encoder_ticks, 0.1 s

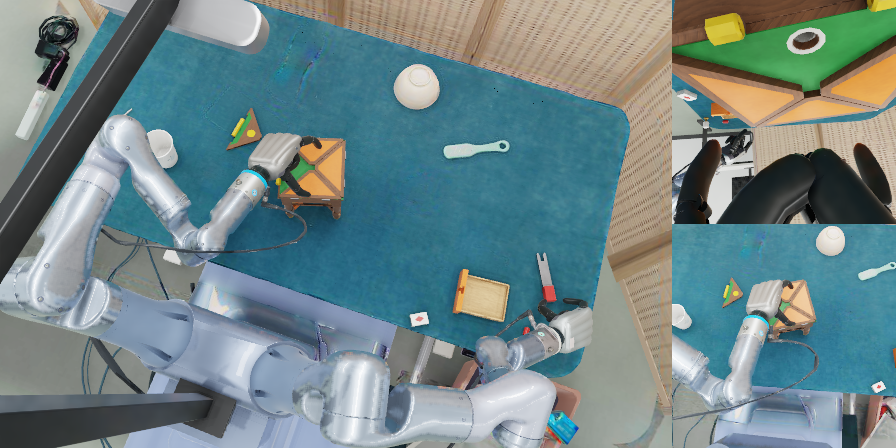R joints 13 -82 20 -67 -21 49 5, 351 -586 42, 76 33 -56, 40 -92 0, 38, tips -23 88 121, -41 117 147, -39 76 93, -50 75 74, -64 75 60. L joints -77 -98 -24 -116 1 101 36, 398 0 203, 16 -75 -65, 99 13 10, 94, tips 17 72 142, 31 153 150, 30 72 85, 43 78 70, 57 75 56. Camera 7 -193 1224, 28 10 -95, 34 -94 0
2199,1118,2272,1286,1805,2602,2106,38,-23,88,121,-41,117,147,-39,76,93,-50,75,74,-64,75,60,1172,937,1776,723,2056,3192,2459,94,17,72,142,31,153,150,30,72,85,43,78,70,57,75,56

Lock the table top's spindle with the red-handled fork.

2212,1084,2274,1335,1802,2587,2108,43,-22,88,121,-41,117,146,-39,76,93,-50,75,74,-64,75,60,1172,937,1776,723,2056,3192,2459,98,17,72,142,31,152,150,30,72,85,43,79,70,57,75,56
